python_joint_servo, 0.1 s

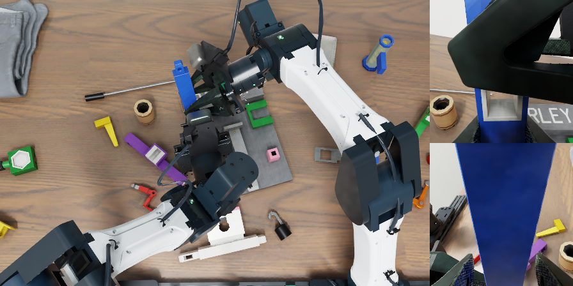R joints 25 122 105 -56 -71 -57, 341 85 231, -31 90 -32, 94 24 -25, 45. L joints -53 87 36 20 -63 -33, 326 74 178, 94 23 -24, 26 -96 8, 26. Camera 22 38 925, 33 0 -95, 0 -100 0
right.servo_j([0.445, 2.137, 1.840, -0.979, -1.236, -0.992])
right.gripper.move(0.045)
left.servo_j([-0.931, 1.523, 0.636, 0.347, -1.091, -0.573])
left.gripper.move(0.026)

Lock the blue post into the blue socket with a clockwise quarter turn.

right.servo_j([0.445, 2.136, 1.840, -0.979, -1.236, -0.992])
right.gripper.move(0.000)
left.gripper.move(0.000)
